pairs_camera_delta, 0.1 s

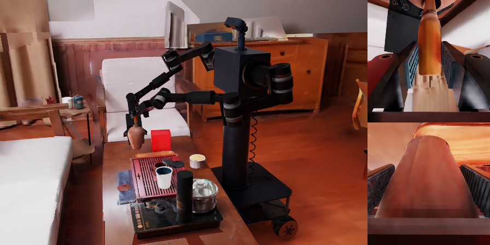R -285 125 2080, 19 84 -51, 97 -8 22, 76. L -287 -42 2028, -55 32 77, -74 23 -63, 26. Camera 919, 0 -94 -34

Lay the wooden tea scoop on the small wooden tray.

R: position x=+0 y=+0 z=+0 grip=-20 | L: position x=+1 y=-31 z=-14 rotation rx=+0.1 ry=-0.3 rz=+0.0 grip=-5
